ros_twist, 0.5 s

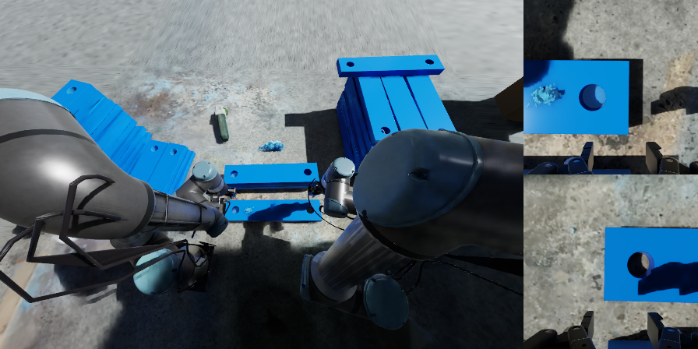R 364 -228 122, 0 0 -100, -10 99 0, 56. L 315 240 120, -1 -1 -100, -11 99 -1, 55. Camera 84 -10 968, 40 9 -91, 10 -99 -5

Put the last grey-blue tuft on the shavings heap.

right_twist: {linear: {x: -0.024, y: -0.004, z: -0.004}, angular: {x: 0.00, y: 0.00, z: 0.00}}
right_gripper: {position: 0.056}
left_twist: {linear: {x: -0.023, y: -0.003, z: -0.004}, angular: {x: 0.01, y: 0.00, z: 0.00}}
left_gripper: {position: 0.056}
